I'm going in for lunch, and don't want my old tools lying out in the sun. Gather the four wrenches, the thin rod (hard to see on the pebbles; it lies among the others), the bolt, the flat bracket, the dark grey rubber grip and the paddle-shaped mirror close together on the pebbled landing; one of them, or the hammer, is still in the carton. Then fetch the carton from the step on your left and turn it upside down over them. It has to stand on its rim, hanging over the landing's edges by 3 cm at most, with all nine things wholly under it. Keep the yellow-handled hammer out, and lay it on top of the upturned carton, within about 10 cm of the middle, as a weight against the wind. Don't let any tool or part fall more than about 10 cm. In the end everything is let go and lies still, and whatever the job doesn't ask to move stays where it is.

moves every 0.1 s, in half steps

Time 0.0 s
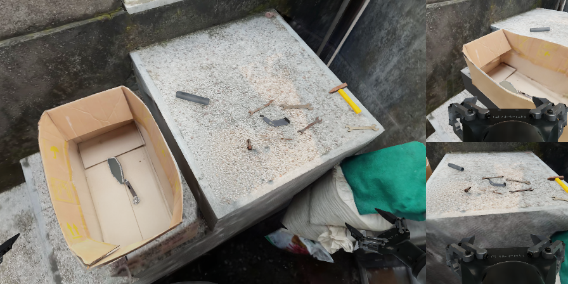C562 R616688295468557576592500539103e616654154 L384688288527557578594502466102e392657145

L517508519496492500460
L535516538492482499460
L571522563486476497460e452418524
L584532574482470499467e418370554
L594546579476466500479e393390604
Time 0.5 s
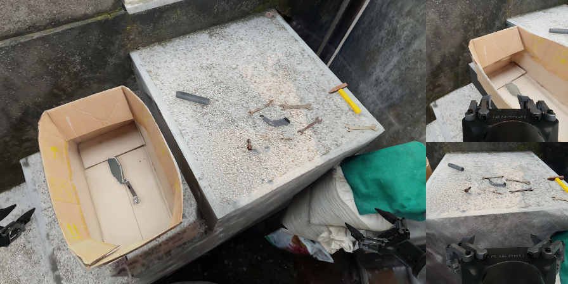C562 R616688295468557576592500539103e616654154 L393691301512563577599498486047e382646153

L598552583474460498490e377440659
L604564585472456498500e370472720
L608578584468452498500e376488782
L610598580466452498500e403492818
L607614572464454499500e442488835
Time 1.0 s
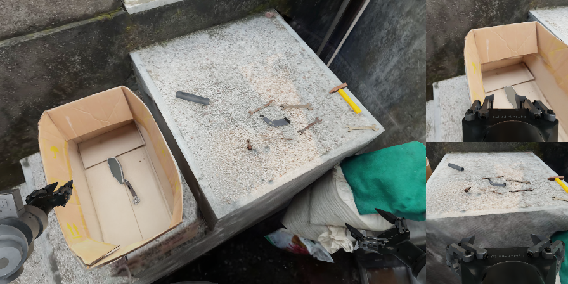C562 R616688295468557576592500539103e616654154 L410702322492573568598495518041e362639194

L597626563468460500500e488488810
L578618557476470500500e528488749
L548600553484476501500
L536594556488476501500
L538602549486476499500
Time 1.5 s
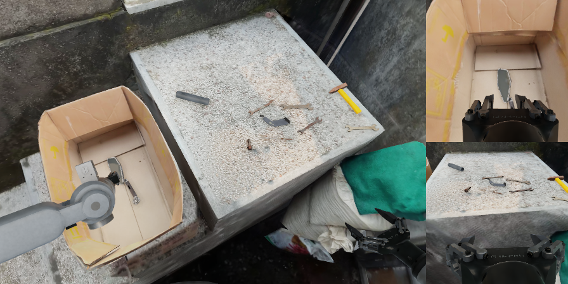C562 R616688295468557576592500539103e616654154 L429729336478584550591498542041e369639251

L536604550486476501500e580500631
L525608542490480501500e578500609
L515608537494484502500
L501604518496490502500
L501594508
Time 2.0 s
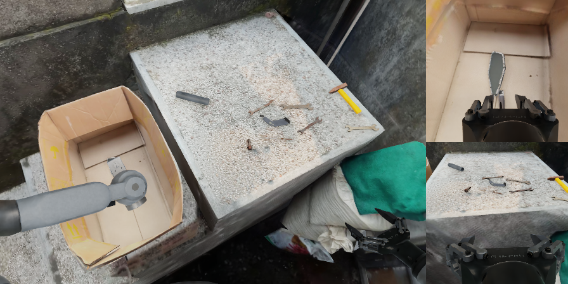C562 R616688295468557576592500539103e616654154 L435756344472587541584501554041e384643272

L494552502e522500522
L498516500e515482515
L499494508
hold
hold
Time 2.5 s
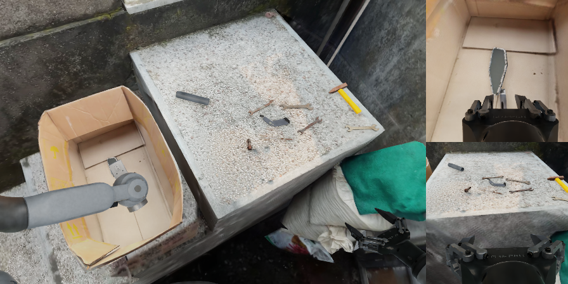C562 R616688295468557576592500539103e616654154 L435760344472587541584502554041e387643275

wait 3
L500504500
L500508500
L498512498e513484513
L498512498e515478515
L496506502
L498506502
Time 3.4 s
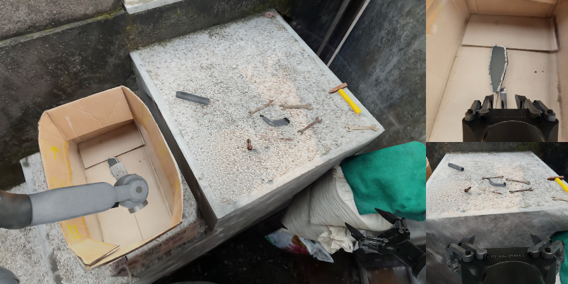C562 R616688295468557576592500539103e616654154 L434763344472587541584502554041e389641277

L500508500
L500512500500498500500e511494509
L498512500e513492511
L498506502
L498506502
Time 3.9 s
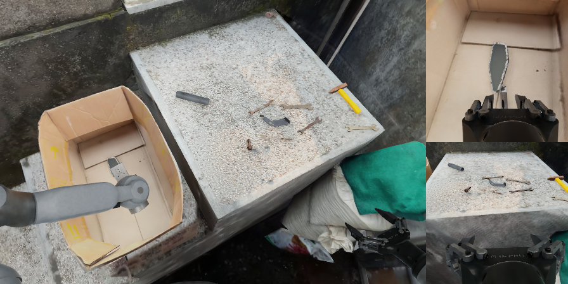C562 R616688295468557576592500539103e616654154 L434765344472587541584502555041e391641279

L500510500
L498512498
L498510498
L500508500
L500510500e511498509
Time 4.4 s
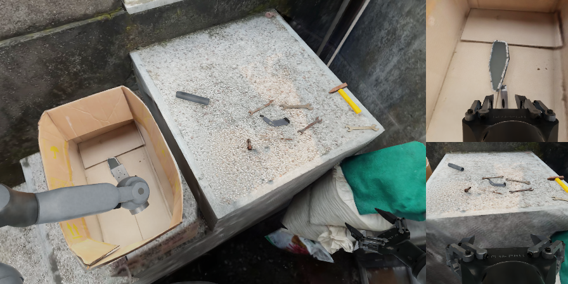C562 R616688295468557576592500539103e616654154 L434768343472587540584502555041e392642279

L500512500500498500500e511498509
L498508502
L498506502
L500510500
L500512500
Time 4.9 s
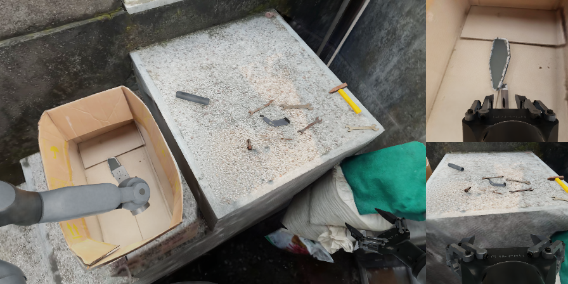C562 R616688295468557576592500539103e616654154 L434770343471587540583502556041e393642280

L500510500
L500508500
L500510500
L500510500
L500510500
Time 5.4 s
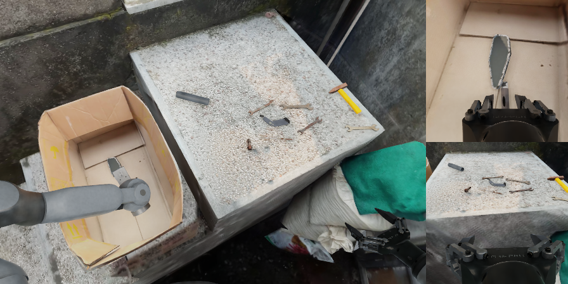C562 R616688295468557576592500539103e616654154 L434772343471587540583502556041e394644281

L500510502
L500508500
L498508500
L500510500
L500508500
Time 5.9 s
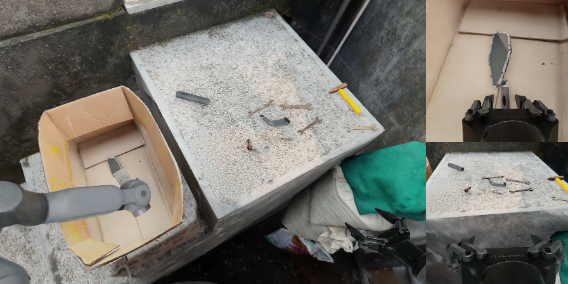C562 R616688295468557576592500539103e616654154 L434775343471587540583502556041e395645281

L500508500
L498508502
L500508500
L500508500e511498507
L500510500e511500507
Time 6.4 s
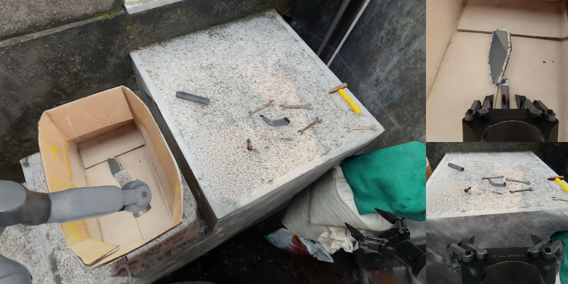C562 R616688295468557576592500539103e616654154 L434776343471587540583502556041e396646282

L498508500
L500500500
hold
L500498500
L500498498
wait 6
L500496500
L500494500
L500496500500500500460
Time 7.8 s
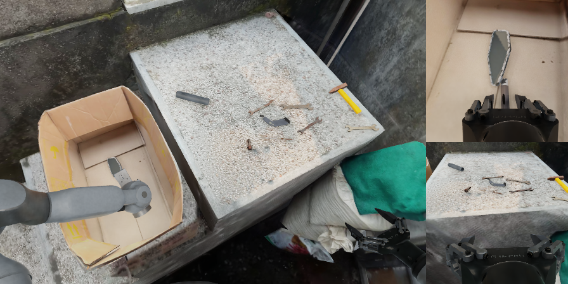C562 R616688295468557576592500539103e616654154 L435776343471587540583501556035e396645282

L498500500500500500460
L500500500500500500471
L500500500500500500486
L498502500500500500485
L498502500500498500485
L500472500
L500442500
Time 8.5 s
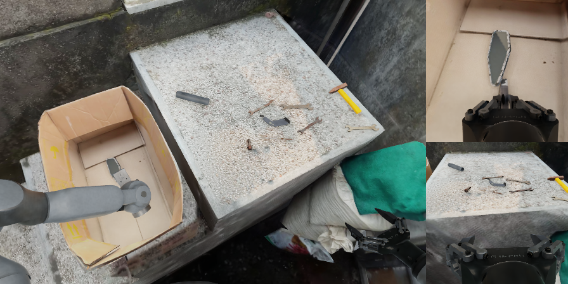C562 R616688295468557576592500539103e616654154 L434773342471587540583502556016e395643281

L517400509502504500490
L529378512502508500490
L545370517504510498490e476450480
L547374517504510498490e478464479
L551378516502512498490
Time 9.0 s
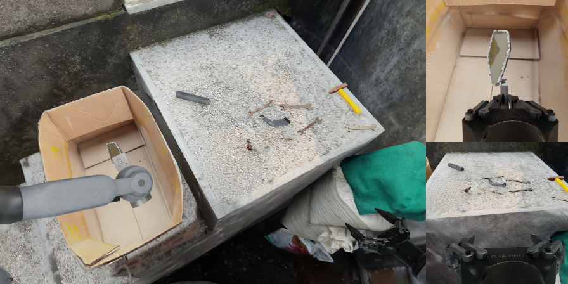C562 R616688295468557576592500539103e616654154 L441744345473587542586502551016e390630277

L552374520504512500490
L552372520506512500490
L551374518504512500490e497470492
L549374518504512500490e499476492
L550374520504512498490
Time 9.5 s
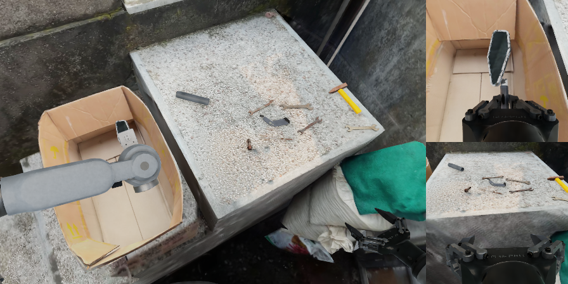C562 R616688295468557576592500539103e616654154 L452716348477586546591501542016e390621275

L554374522504512500490
L558376526506512500490
L572390531506514500490
L585400536506516500490
L603424541506524500490
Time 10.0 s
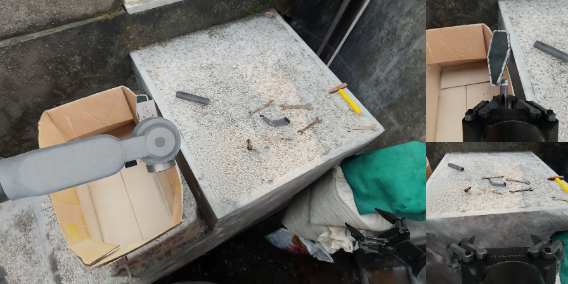C562 R616688295468557576592500539103e616654154 L469688354484585551595501530016e398609278

L610442546508530499490e555496534
L618470546508532499490e559510540
L624486545508532499490
L623494543506530500490
L622494545506528500490
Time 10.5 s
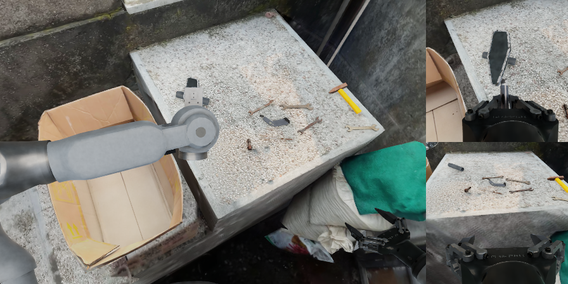C562 R616688295468557576592500539103e616654154 L503681365501581559600501498016e416610288

L622494547508528499490
L622494547508528499490e573538533
L618504548506530500490e570548531
L617516544504532498490
L581544534504520500490
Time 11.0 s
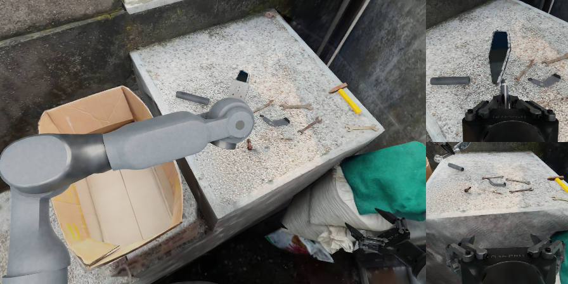C562 R616688295468557576592500539103e616654154 L535683375518577561595502470016e434618295

L546570525502506500490
L515594511
L504596504
L500582502
L502572500
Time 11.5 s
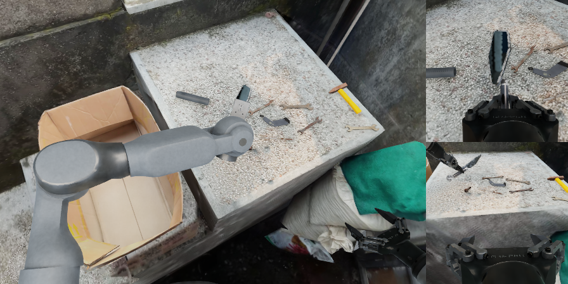C562 R616688295468557576592500539103e616654154 L538705377518577561595502469016e439628297

L504548502
L502538502
L502528502
L502528502
L502522502
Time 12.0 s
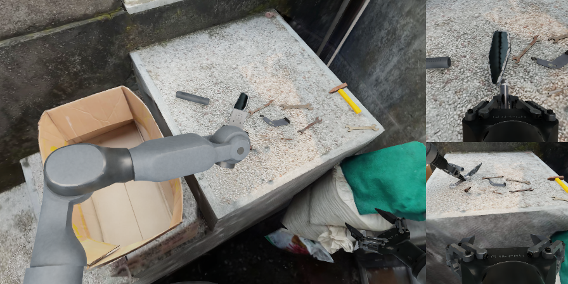C562 R616688295468557576592500539103e616654154 L538715377518577561595502469016e440633298

L502518502
L502510502502500498525
L502504502500500500525
L502502500500500500521e504492500
L502500500500500500507
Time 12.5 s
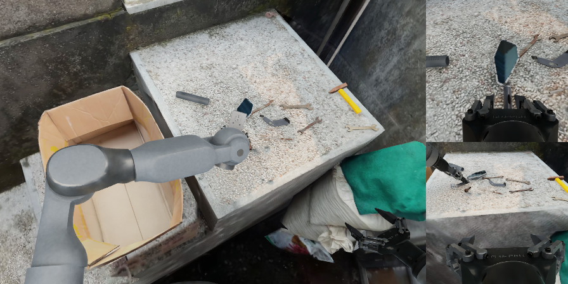C562 R616688295468557576592500539103e616654154 L538716377518577561595502469039e440633298

hold
hold
hold
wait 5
R509504519495492490460 L498472500
R519510539493484480460 L498442500
